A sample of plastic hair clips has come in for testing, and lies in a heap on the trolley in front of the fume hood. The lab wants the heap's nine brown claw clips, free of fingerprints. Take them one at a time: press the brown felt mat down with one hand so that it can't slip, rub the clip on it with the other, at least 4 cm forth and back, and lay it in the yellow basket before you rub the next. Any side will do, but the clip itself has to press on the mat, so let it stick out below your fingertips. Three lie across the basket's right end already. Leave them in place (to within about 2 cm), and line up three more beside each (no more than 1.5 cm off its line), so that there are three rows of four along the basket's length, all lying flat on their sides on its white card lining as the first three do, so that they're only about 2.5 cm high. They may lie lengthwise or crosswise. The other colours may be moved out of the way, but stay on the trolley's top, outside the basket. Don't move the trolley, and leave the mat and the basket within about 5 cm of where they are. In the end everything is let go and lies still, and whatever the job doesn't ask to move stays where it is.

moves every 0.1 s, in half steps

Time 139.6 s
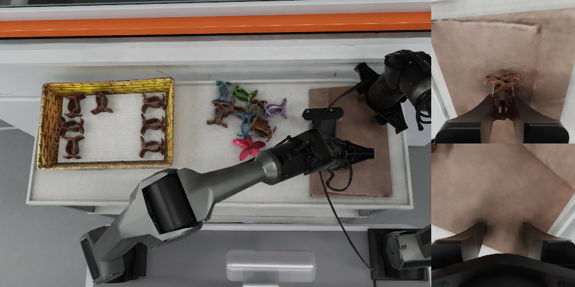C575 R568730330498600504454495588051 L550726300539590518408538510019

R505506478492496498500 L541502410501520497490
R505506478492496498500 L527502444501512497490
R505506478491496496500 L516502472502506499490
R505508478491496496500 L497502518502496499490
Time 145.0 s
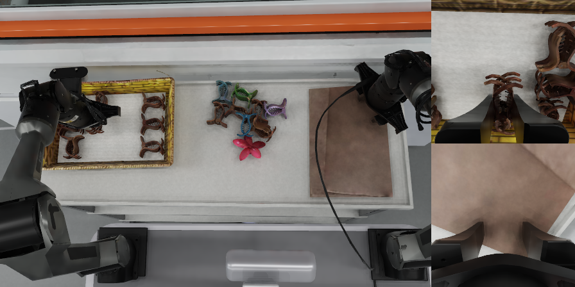C575 R568730330498600504454495588051 L413721323499599516400500495019

R507500477492496498500 L498534501496496505490
R507500477491496496500 L500536500
R505500478491496496500 L502538496
R505500478492496498500 L501526495
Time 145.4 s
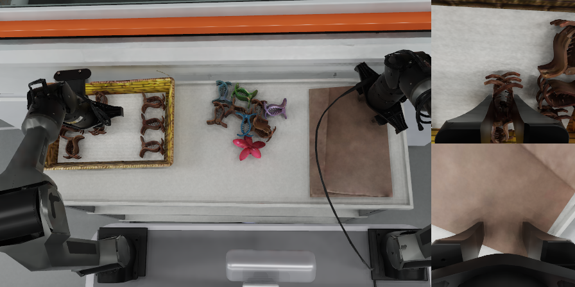C575 R568730330498600504454495588051 L412726324498599516400499493019

R507500477491496496500 L501514495
R505500478491496496500 L502508492
R505500478492496498500 L502506492
R507500477492496498500 L502506492
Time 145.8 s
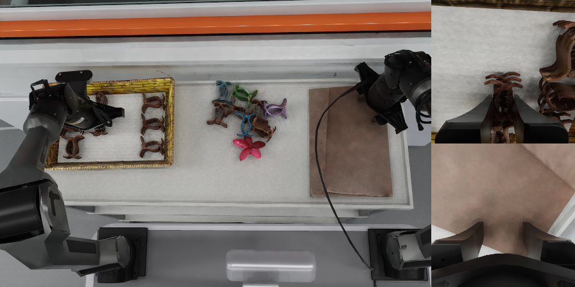C575 R568730330498600504454495588051 L412727323498599516400499493019

R505500478491496496500 L501504495
R505500478491494496500 L501502497
R505500478491496496500
R507500477491496496500
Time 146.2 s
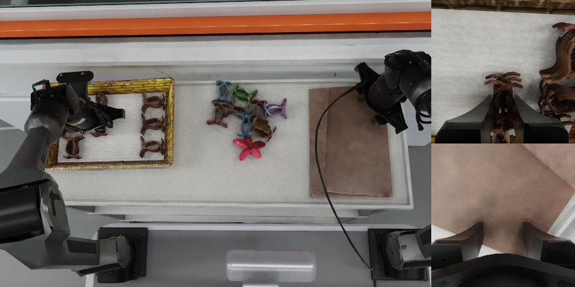C575 R568730330498600504454495588051 L412727323497599515400498494019

R507500477492496498500
R505500478492496498500 L501500497500500500514
R505500478491496496500 L501500497500500500509
R505500478491494496500 L501500497500500500506
R505500478491496496500
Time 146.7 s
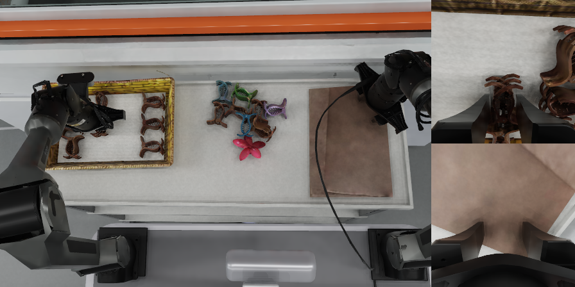C575 R568730330498600504454495588051 L413727323497599515400498494028

R507502477491496496500
R507502477492496498500
R507502477491496496500
R505502478491496496500
R505502478492496498500 L500470500
R507502477491496496500 L502442499
R505502478491496496500 L507410496500504500500
R505502478491496496500 L514394492498508501500
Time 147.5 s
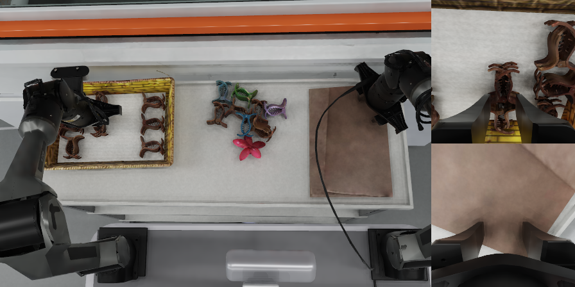C575 R568730330498600504454495588051 L413718323497599517400498494028

R507502477491496496500 L563422492498542504505
R505502478492496498500 L609454495496574509505
R505502478492496498500 L642484498498596513500
R507502477491496496500 L650494500499602514500
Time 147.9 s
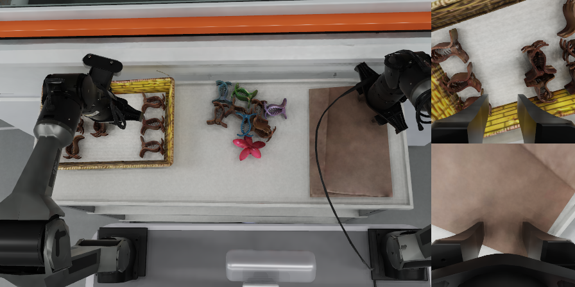C575 R568730330498600504454495588051 L431710323500598518406494534032

R505502478491496496500 L648496501501604513500
R505502478491496496500 L648496504502604515500
R507504477492496498500 L648498508502604515500
R507504477492496498500 L650502507503604517500
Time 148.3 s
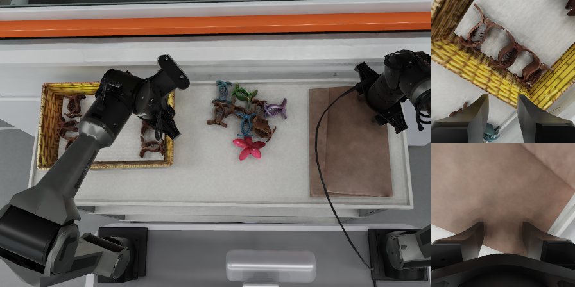C575 R568730330498600504454495588051 L453709323503598519436487576032

R505504478491496496500 L649502506505604516500
R505504478491494496500 L649500506505604516500
R505504478492496498500 L641500505507600515500
R507504477491496496500 L634500505507596515500
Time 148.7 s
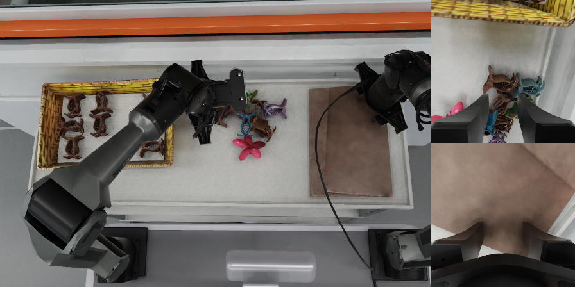C575 R568730330498600504454495588051 L479709325508598520490481598032

R505504478491496496500 L594516504505568511500
R505504478492496498500 L557530505502542508500
R505504478492496498500 L524524504502520503500
R505504478491496496500 L511508510504508500500
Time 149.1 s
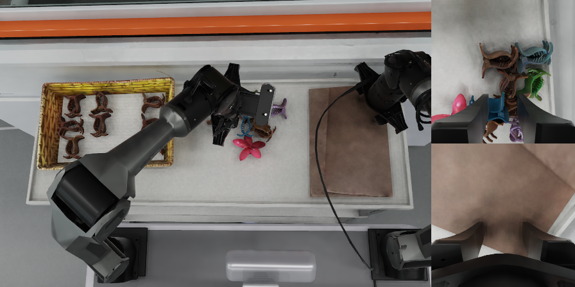C575 R568730330498600504454495588051 L491714325508598518522481596032

R505504478491494496500 L507494508
R505504478492496498500 L502494503
R507504477492496498500 L502494503
R505506478491496496500 L502494503
R505506478491494496500 L501494502
R505506478492496498500 L501494502
R505506478492496498500 L501496502
R505506478491496496500 L501496502
R505506478491494496500 L501496502
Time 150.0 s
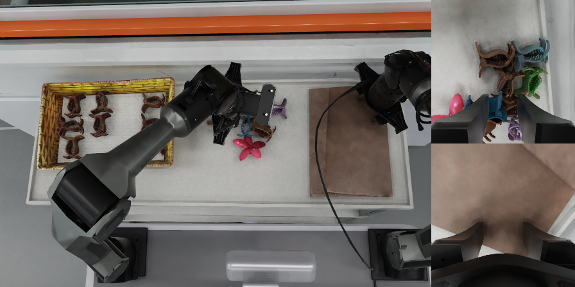C575 R568730330498600504454495588051 L492714325509598519523480595032

R505506478491496496500 L501496502
R505506478492496498500
R507506477492496498500
R505506478491496496500
R505506478491496496500
R505506478491496496500 L501504502
R505508478492496498500 L501510502
R507508477492496498500 L502516503
R507508477491496496500 L499522503
R505508478491496496500 L498524501
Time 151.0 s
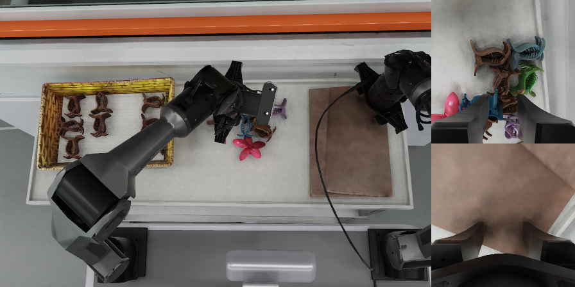C575 R568730330498600504454495588051 L493714326510597521523477595032

R505508478491496496500 L497530499
R505508478492496498500 L497532499
R505508478492496498500 L496534500
R505508478491496496500 L497534502
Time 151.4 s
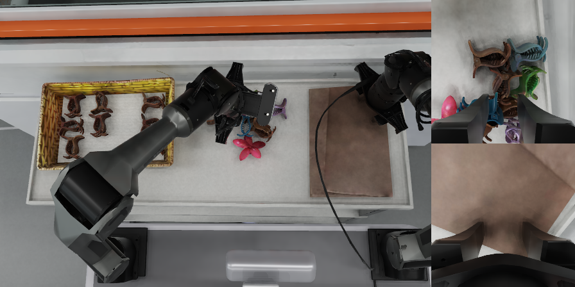C575 R568730330498600504454495588051 L493717327510597521523478595032

R505508478491496496500 L496532500
R505508478492496498500 L496530500
R507508477491496496500 L496530500
R505508478491496496500 L496532500
